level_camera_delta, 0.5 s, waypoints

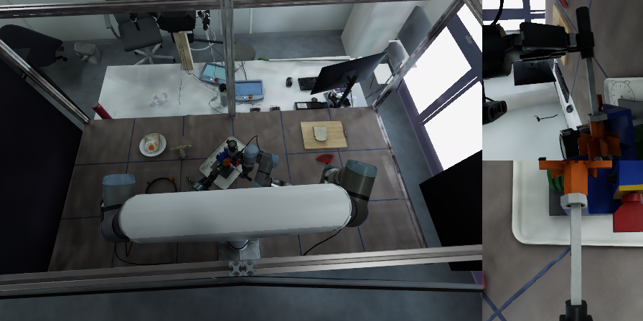R 26 1482 578, -10 99 -9, 62 13 78, 19. L -135 1416 589, 61 24 75, -25 96 -11, 52. Camera 1651, 0 91 42, 100 0 0

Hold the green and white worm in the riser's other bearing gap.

R500500500499499499481 L453599546473503558499
